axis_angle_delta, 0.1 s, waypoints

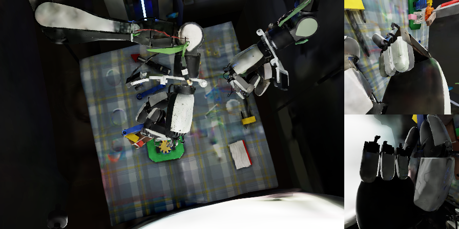R 501 -85 217, 2 -49 -87, -100 -3 -1, 9, tips 40 91 69, 40 55 75, 22 77 8, 37 76 -6, 51 75 -20. L 450 229 58, 26 1 -96, 2 -100 0, 26, tips 45 -95 68, 42 -42 69, 27 -70 9, 41 -69 -5, 55 -66 -17. Camera 666 -52 1104, -19 5 -98, 23 97 0

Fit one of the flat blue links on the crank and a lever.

right position: 0.0 0.0 -0.1; rotation: 0.20 0.98 0.01 0.6; gripper: 1.9; thumb: 0.0 0.1 0.0; index: 0.0 0.0 0.0
left position: 0.0 -0.1 0.1; rotation: -0.68 -0.30 0.67 0.1; gripper: 3.1; thumb: 0.0 0.2 0.0; index: 0.0 -0.1 0.0
